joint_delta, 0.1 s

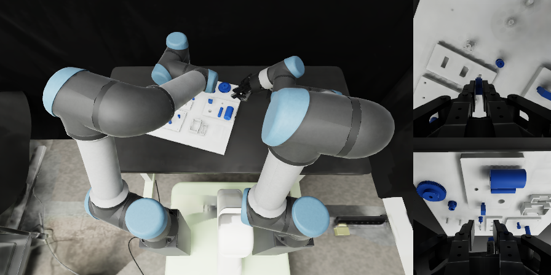R joints -193 -78 123 -139 -48 97, 530 -62 142, 20 64 -74, -95 30 1, 24. L joints -202 -69 105 -126 -90 -32, 576 164 98, -1 1 -100, 17 -98 -1, 9. Camera -144 47 1025, 46 2 -89, -1 -100 -2

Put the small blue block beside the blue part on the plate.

R464490516525501451499 L433503489504499130491
